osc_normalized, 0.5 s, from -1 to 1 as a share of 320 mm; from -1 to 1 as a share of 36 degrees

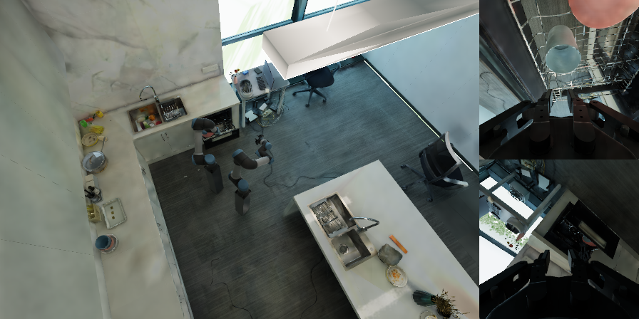R 564 4 596, 32 77 -56, -86 -1 -51, 31. L 499 643 266, 47 -27 -84, 56 83 5, 25. Camera -727 -806 2987, 35 29 -89, 64 -77 0

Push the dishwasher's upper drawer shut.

[0.000, 0.000, 0.000, 0.000, 0.000, 0.000, 0.28, -0.030, -0.087, 0.002, 0.140, -0.033, 0.046, 0.51]
